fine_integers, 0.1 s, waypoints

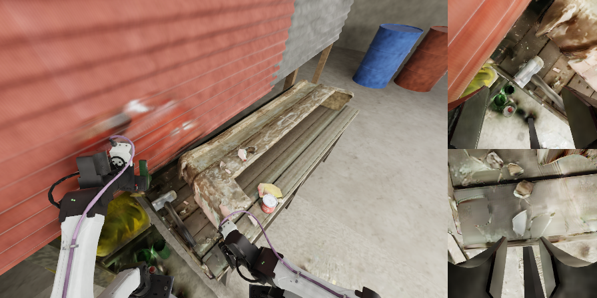R 135 -70 61, 46 45 -77, 70 -72 0, 39. L 278 291 323, 85 -1 -53, -2 -100 0, 87. Camera -86 -47 869, 70 5 -71, 8 -100 1
13474,-7034,6076,-25325,-10324,-9240,3937,27770,29064,32322,27421,-222,15153,8687

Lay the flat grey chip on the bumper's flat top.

13714,-6627,6285,-24872,-10176,-9801,4016,27773,29057,32341,27414,-227,15163,8700
